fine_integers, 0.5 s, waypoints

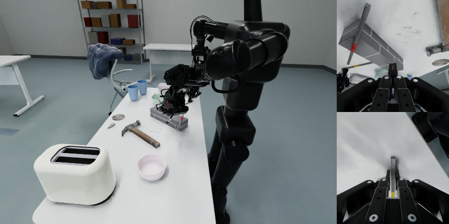R 239 -297 16, 24 26 -93, -74 68 -1, 12. L 366 117 139, 23 -57 -79, 93 37 0, 3. Camera 283 904 572, 8 -87 -48, -100 -10 0
23872,-29695,1638,-11282,25619,1989,1193,36551,11669,13911,14263,21143,-4902,267

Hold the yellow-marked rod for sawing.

23760,-29660,1713,-11250,25591,2098,2928,36558,11717,13859,14259,21163,-4880,0
